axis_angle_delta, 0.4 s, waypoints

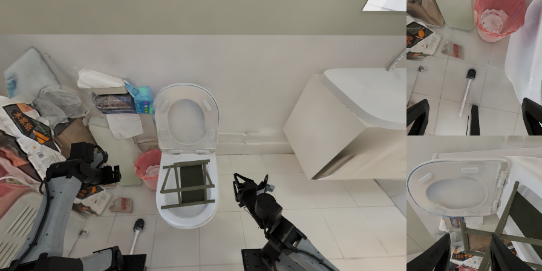R 249 -181 635, 92 33 -22, -23 -1 -97, 45. L 283 366 612, 37 8 -93, 21 -98 0, 98. Camera -57 -24 1250, 67 -4 -74, -4 -100 1

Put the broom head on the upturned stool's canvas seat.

right position: 0.0 0.0 0.0; rotation: 0.61 -0.79 0.00 0.1; gripper: 4.5
left position: 3.9 3.2 -14.6; rotation: 0.12 0.04 0.99 25.6
